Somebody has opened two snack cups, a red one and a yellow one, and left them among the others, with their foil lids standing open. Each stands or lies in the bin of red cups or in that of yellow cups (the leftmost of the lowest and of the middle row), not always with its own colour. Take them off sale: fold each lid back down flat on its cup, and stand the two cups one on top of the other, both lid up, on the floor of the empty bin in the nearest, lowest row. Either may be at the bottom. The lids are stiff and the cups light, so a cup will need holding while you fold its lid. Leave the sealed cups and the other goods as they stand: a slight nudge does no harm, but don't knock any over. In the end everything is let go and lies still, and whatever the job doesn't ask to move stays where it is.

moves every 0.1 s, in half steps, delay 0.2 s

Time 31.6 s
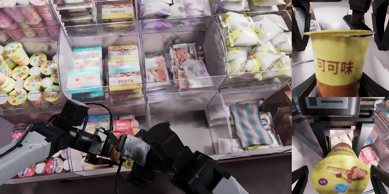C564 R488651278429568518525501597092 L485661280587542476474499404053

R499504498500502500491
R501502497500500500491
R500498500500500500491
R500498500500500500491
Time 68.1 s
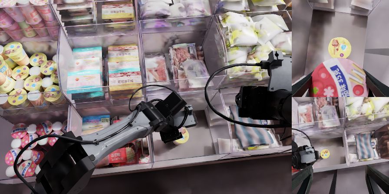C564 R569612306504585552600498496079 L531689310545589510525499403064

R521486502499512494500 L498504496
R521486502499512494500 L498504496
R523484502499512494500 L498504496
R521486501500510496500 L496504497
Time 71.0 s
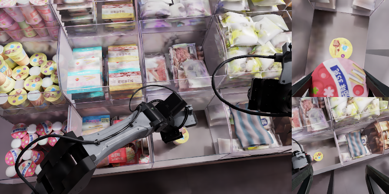C564 R575609307513585551599493485079 L532689311544589511525499403064

L561524500
L543516505503494501500
L530516509504494503500
L522518511504492503500
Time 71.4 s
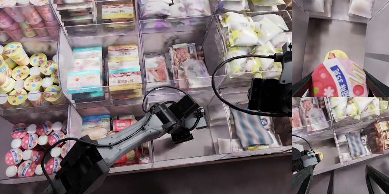C564 R575609307513585551599493485079 L543693310545589510523499403064

L518516509504494503500
L506522503502494504500
L502522504
L500520504
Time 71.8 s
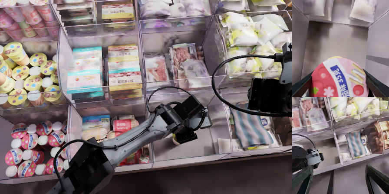C564 R575609307513585551599493485079 L546695311545589511524499403064

L496526505
L490534503500496504500
L488534502499496507500
L488526504500496504500
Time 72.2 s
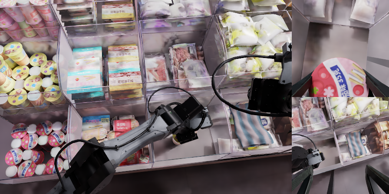C564 R575609307513585551599493485079 L546696311546588511524500403064

L489522505
L488520504500496504500
L494508505
L493506504
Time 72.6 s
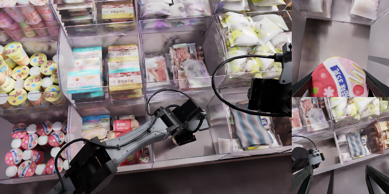C564 R575609307513585551599493485079 L545699311545588511524499403064

L493506504
L493508504
L493506504
L493506504
L495506503
L496506502
L496506502
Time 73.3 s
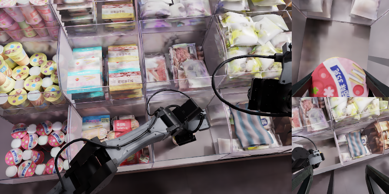C564 R575609307513585551599493485079 L545699311545588511524499403064

L496504502
L496504502
L498504501
L497504499
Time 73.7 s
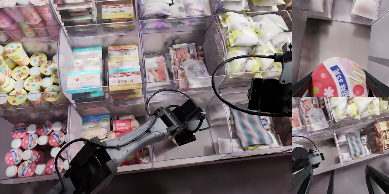C564 R575609307513585551599493485079 L545699311545589511525499403064

L498504501
L498504501
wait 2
L500502500501500502534
L500502500501500502534
L505500502501502497517
L509492500
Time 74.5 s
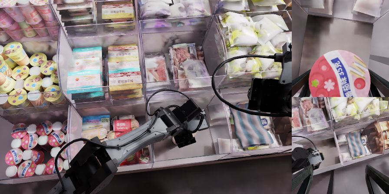C564 R575609307513585551599493485079 L544700311542590512526501403088

L508490498
L510490497
L508492498
L505492497
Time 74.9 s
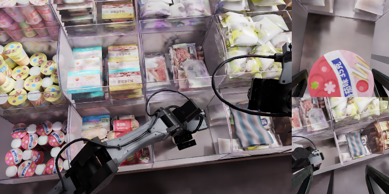C564 R575609307513585551599493485079 L544701311542590513526501404097

L505492497
L504492498
L496484497
L492478497
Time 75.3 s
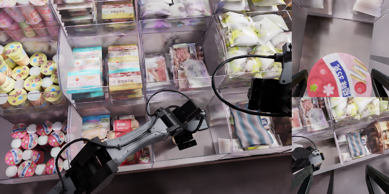C564 R575609307513585551599493485079 L544701311543589512525500403097

L481458494
L479426495
L483380502505500493500
L486350507507498492500
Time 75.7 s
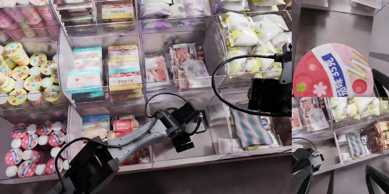C564 R575609307513585551599493485079 L541704308540591508525498403097

L487342509505498493500
L490348512505498493500
L500368518509498491500
L505382518508498489500
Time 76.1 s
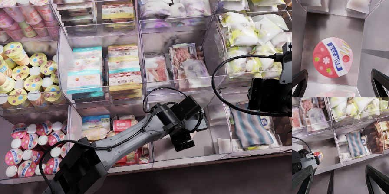C564 R575609307513585551599493485079 L539688307540591508524498403097

L502410517509498491500
L501434515507498492500
L495458512504498495500
L495460512504496495500
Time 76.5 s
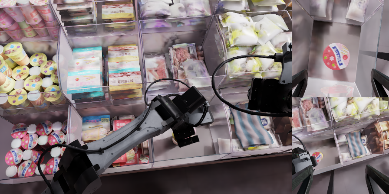C564 R575609307513585551599493485079 L540677308542590509524499403097

L497460511504496495500
L495460512504496495500
L497462511504498495500
L498466510504498495500
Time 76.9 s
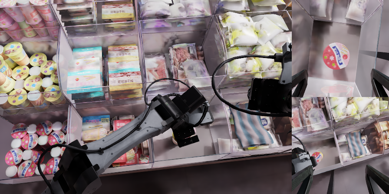C564 R575609307513585551599493485079 L540676308542590509524499403097

L499472507504498495500
L501482502
hold
L499510498
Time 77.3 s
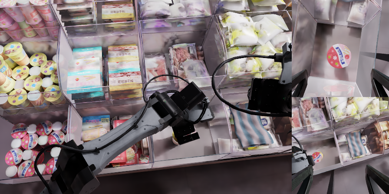C564 R575609307513585551599493485079 L540671309544589511525500403097

L497516499
L497516499
L497514499
L499512498
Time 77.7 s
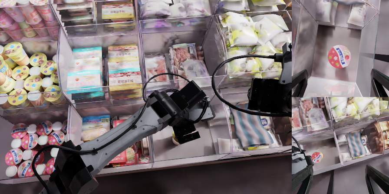C564 R575609307513585551599493485079 L540670310545589512525501403097

L499510498
L499510498
L499508498
L502506499
L501504497
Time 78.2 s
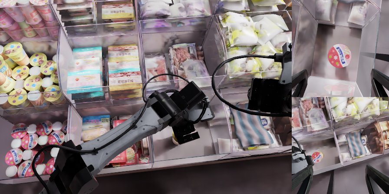C564 R575609307513585551599493485079 L539671310544589512525501403097

hold
hold
hold
hold
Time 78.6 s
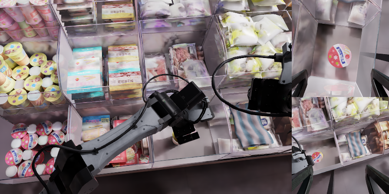C564 R575609307513585551599493485079 L539671310544589512525501403097

hold
hold
hold
hold
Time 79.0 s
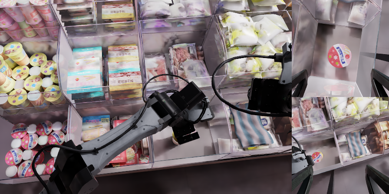C564 R575609307513585551599493485079 L539671310544589512525501403097

hold
hold
hold
hold
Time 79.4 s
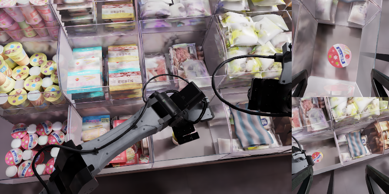C564 R575609307513585551599493485079 L539671309544589512525501403097

done
